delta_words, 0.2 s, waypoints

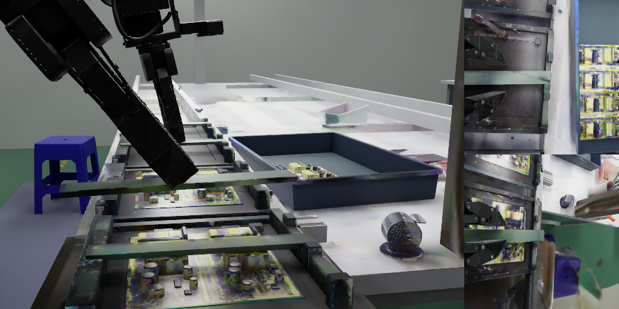R -45 92 385, 59 80 14, 23 0 -97, 24. L -103 153 879, 20 98 5, 24 0 -97, 48. Camera 254, 0 21 98, 100 0 0

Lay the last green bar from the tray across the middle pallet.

R right 0 tipaway 0 close 24 L left 1 up 11 tipaway 0 open 1
